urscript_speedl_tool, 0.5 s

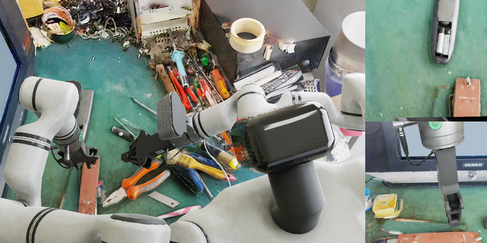R -131 858 476, -82 57 -5, -6 0 100, 0. L -235 882 472, -1 99 14, 99 0 11, 19. Camera 956, 0 83 56, 100 0 0

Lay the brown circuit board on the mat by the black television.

speedl(in_tool([0.006, -0.048, 0.029, 0.04, -0.05, -0.04]), a=5) # right
rq_move(255) # right
speedl(in_tool([0.038, 0.007, 0.046, 0.00, -0.03, 0.08]), a=5) # left
rq_move(43) # left
